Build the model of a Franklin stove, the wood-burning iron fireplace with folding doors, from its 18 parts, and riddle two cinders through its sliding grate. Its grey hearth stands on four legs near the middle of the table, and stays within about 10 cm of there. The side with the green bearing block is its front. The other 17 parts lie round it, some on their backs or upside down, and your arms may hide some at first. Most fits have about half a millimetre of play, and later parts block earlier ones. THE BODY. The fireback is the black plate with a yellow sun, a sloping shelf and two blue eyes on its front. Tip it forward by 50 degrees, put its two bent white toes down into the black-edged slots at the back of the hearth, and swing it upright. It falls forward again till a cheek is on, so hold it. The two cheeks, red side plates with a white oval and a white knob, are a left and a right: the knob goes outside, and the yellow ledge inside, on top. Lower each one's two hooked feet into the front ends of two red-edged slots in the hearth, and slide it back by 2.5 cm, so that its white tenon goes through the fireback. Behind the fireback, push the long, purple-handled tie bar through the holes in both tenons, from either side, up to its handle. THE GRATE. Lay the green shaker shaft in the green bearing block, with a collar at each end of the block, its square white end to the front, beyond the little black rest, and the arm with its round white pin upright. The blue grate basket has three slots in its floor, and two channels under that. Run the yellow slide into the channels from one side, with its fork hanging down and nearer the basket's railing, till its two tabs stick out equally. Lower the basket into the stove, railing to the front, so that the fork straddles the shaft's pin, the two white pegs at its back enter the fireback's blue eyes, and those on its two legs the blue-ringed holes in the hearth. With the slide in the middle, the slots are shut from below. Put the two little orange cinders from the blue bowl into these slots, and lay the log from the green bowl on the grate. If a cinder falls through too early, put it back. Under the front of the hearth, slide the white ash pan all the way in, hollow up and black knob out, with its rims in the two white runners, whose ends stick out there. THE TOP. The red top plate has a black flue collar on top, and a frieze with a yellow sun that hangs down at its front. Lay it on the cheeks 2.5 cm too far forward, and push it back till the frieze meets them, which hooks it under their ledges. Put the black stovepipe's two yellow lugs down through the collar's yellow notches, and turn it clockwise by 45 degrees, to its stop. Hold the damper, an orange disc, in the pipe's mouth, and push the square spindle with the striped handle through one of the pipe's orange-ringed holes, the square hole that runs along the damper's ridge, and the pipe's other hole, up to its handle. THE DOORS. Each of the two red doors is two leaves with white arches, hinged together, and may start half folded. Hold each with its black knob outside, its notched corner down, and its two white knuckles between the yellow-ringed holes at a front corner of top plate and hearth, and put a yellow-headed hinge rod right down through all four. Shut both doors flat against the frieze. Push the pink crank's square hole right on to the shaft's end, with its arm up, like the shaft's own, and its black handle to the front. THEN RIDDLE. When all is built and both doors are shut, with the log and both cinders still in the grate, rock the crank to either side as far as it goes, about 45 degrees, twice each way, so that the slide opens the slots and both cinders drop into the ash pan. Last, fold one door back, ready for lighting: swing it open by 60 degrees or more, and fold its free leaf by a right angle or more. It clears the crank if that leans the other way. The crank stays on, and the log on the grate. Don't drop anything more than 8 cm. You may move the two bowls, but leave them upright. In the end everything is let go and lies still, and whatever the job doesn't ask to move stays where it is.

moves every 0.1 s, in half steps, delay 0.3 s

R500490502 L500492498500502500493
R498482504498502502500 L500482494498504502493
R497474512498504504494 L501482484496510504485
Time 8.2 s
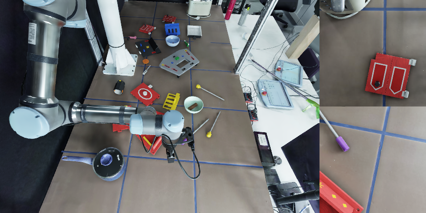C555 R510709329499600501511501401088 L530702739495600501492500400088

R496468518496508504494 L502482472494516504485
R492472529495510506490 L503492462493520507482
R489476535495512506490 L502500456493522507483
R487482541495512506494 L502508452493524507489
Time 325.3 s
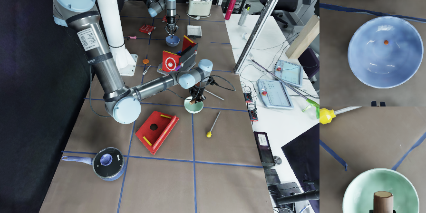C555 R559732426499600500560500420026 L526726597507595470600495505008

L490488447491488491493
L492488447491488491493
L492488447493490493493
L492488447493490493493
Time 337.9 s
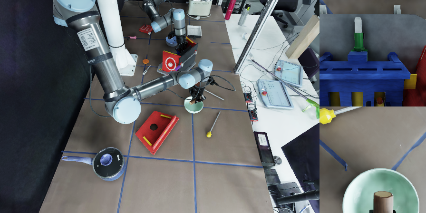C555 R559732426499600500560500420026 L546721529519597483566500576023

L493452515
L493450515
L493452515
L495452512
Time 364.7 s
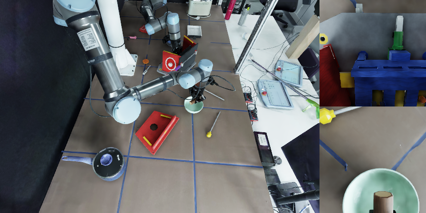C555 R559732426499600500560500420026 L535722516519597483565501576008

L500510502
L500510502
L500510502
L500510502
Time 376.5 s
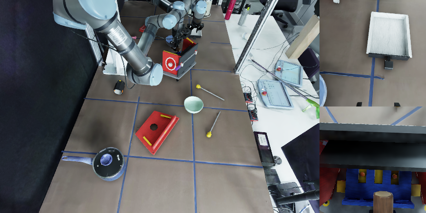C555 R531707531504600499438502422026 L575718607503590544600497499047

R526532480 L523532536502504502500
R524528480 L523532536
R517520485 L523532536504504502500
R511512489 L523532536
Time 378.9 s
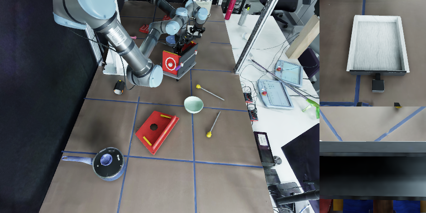C555 R537715528504600499435502424026 L585734624504587549600500493047

L503506508
L503506508502500502500
L503506508
L505506508
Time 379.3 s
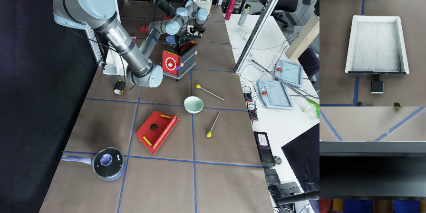C555 R537715528504600499435502424026 L585735624504587549600499492047

L504506506502502502500
L504504504
L504504504
L504504502
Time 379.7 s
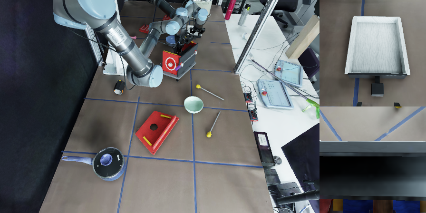C555 R537715528504600499435502424026 L585736626504587549600500492047

L504502502
hold
hold
hold
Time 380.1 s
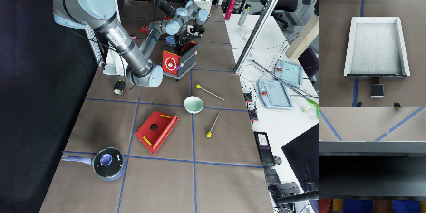C555 R537715528504600499435502424026 L586737626504587550600501492047

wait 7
R504504496 L500508504
R507510493 L501516508
R515516487 L501528514
R520524480 L500536520
R524530476 L498542524
R524532476 L496546526
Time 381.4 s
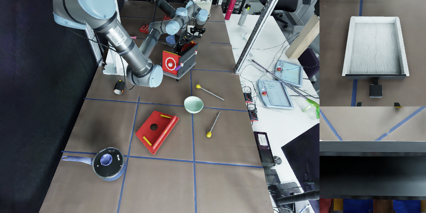C555 R537715528504600499435502424026 L586737626504587550600501491047

R519532482 L496548526
R513532487 L496548526
R509532489 L496550526
R505532492 L496548526
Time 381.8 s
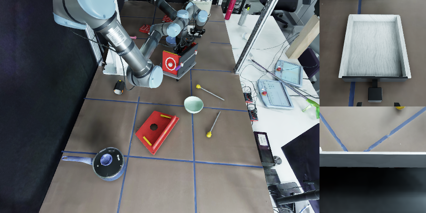C555 R539717527504600499435502424026 L587741628504587550600500491047

R503530494 L496546526
R502528496 L496544524
R500522496 L496540522
R500514496 L496536518
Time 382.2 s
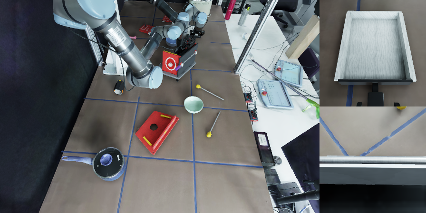C555 R540721525504600499435502424026 L587746632504587550600500491047

R500510496 L495528514
R500506496 L495520510
R500506498 L495514506502500500460
R500504498 L494510504502500500460
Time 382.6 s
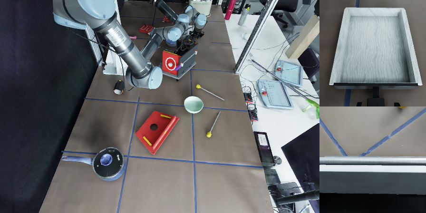C555 R540723525504600499435502424026 L587750634504587550600500491047

R500504498 L496508502502500500460
L496504502
L498502500500500500467
L498500500500500500474
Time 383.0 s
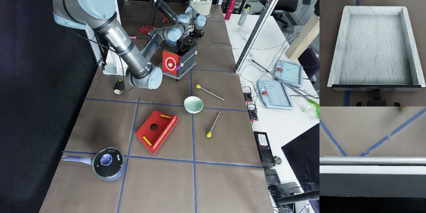C555 R540724525504600499435502424026 L587752635504587550600500491040

L498500500500500500474
L500498500500500500474
hold
hold
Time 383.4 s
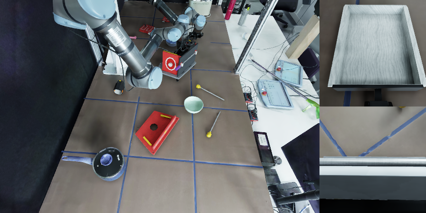C555 R540724525504600499435502424026 L587753635504586550600500491027

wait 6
L500490500
L500484500
L502474500
L502470502
L502468502
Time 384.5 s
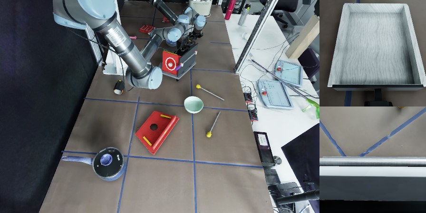C555 R540724525504600499435502424026 L587752635504586550600500491027

L502468504
L502470504
L500472504
L500474502
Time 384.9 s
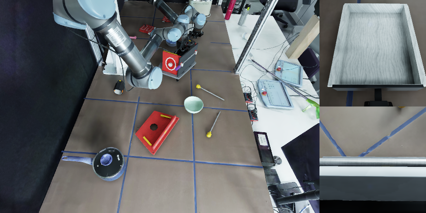C555 R540724525504600499435502424026 L587749635504586550600500491027

L500476502
L502478502
L502480502
L502482504
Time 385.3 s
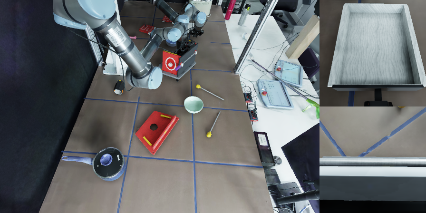C555 R540724525504600499435502424026 L587746635504586550600500491027

L502484504
L502486504
L502488502
L500488502
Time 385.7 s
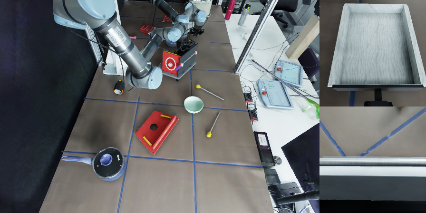C555 R540724525504600499435502424026 L587743635504586550600500491027

L500490502
L500490502
L502492504
L502492504
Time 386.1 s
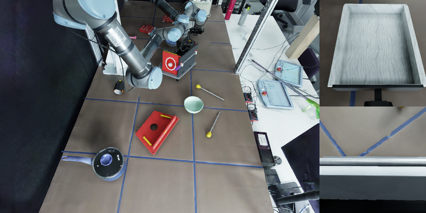C555 R540724525504600499435502424026 L587742635504586550600500491027

L502494504
L502492502
L500492502
L500492502
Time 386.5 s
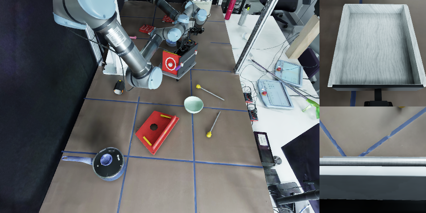C555 R540724525504600499435502424026 L587741635504586550600500491027

L500492502
L502492504
L502492504
L502494504
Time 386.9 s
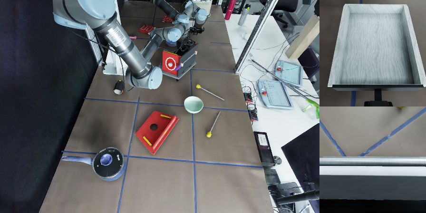C555 R540724525504600499435502424026 L587740635504586550600500491027

L502496502
hold
hold
hold
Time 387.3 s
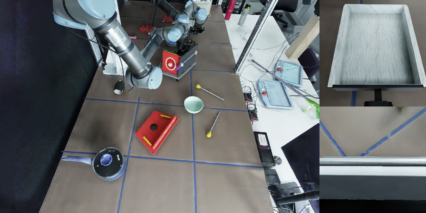C555 R540724525504600499435502424026 L587739635504586550600500491027

R500500500500502500516 L500494502500514500490
R500500500500502500516 L498488500500526500490
R500500500500502500516 L496482498502542498490
R500500500500502500516 L490482497502552498490
R500490500500500500515 L483482493504560498490
